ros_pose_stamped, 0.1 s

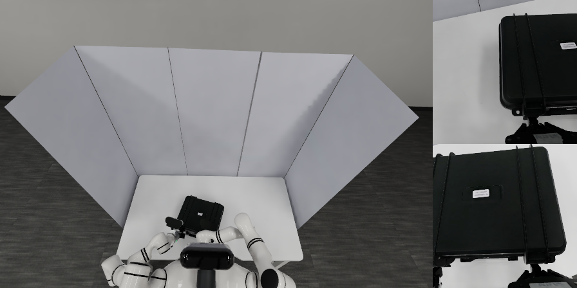R 257 15 101, 28 -1 -96, -24 -97 -6, 0. L 298 181 98, 43 -10 -90, -24 -97 0, 0. Camera -79 -13 1413, 65 -1 -76, 3 -100 3
right_pose: {position: {x: 0.2570, y: 0.0149, z: 0.1012}, orientation: {x: -0.982, y: 0.126, z: -0.141, w: 0.013}}
right_gripper: {position: 0.0000}
left_pose: {position: {x: 0.2982, y: 0.1811, z: 0.0982}, orientation: {x: 0.967, y: -0.119, z: 0.225, w: 0.025}}
left_gripper: {position: 0.0000}

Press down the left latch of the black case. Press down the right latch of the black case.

right_pose: {position: {x: 0.2706, y: 0.0109, z: 0.0983}, orientation: {x: -0.981, y: 0.130, z: -0.144, w: 0.012}}
left_pose: {position: {x: 0.3122, y: 0.1769, z: 0.0972}, orientation: {x: 0.965, y: -0.120, z: 0.230, w: 0.028}}
